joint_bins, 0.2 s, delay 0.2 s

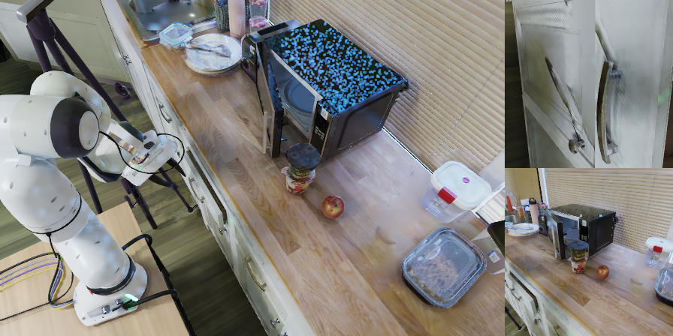R joints 13 0 42 -157 -61 136 71, 291 229 -39, 46 -36 -81, 86 -3 50, 60. Camera 178 -485 983, 30 49 -82, 85 -53 0

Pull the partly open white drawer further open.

148 160 117 133 91 92 179 113
